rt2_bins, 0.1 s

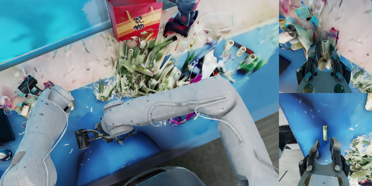R 373 81 74, 3 33 -94, 100 -10 0, 35. L 616 234 45, 43 25 -87, 50 -86 0, 23. Camera 226 -12 1148, 22 -10 -97, -40 -91 0

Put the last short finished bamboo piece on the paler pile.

0 128 128 126 128 128 128 180 128 128 128 128 128 128 255
